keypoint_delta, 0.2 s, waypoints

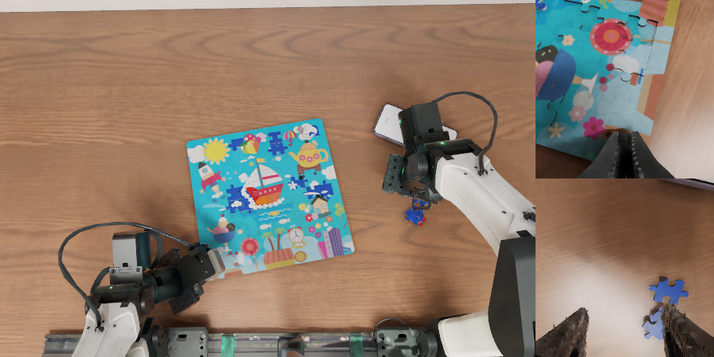R 256 827 274, 9 98 18, 97 -4 -26, 50. L -127 869 110, 60 75 28, 44 -1 -90, 0. Camera 890, -1 95 33, 100 2 0

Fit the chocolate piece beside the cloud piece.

R529517490505500505509498488 L499506494491508492490509492
